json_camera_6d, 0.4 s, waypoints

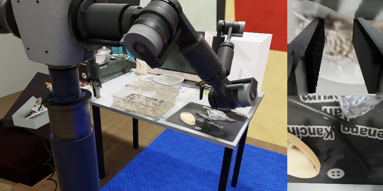R 306 28 1083, -4 93 37, 83 24 -51, 74. L -271 -2 1346, 5 90 43, -64 -30 70, 23. Camera 539, 0 -92 -39
{"right": {"position": [0.306, 0.028, 1.083], "rotation": [0.563, -0.286, 0.775, 0.825, 0.236, -0.513], "gripper": 0.074}, "left": {"position": [-0.271, -0.002, 1.346], "rotation": [-0.763, 0.309, -0.568, -0.645, -0.298, 0.704], "gripper": 0.023}}

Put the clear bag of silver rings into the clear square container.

{"right": {"position": [0.303, 0.028, 1.084], "rotation": [0.563, -0.284, 0.776, 0.825, 0.236, -0.513], "gripper": 0.074}, "left": {"position": [-0.263, -0.015, 1.350], "rotation": [-0.764, 0.315, -0.563, -0.643, -0.300, 0.705], "gripper": 0.024}}
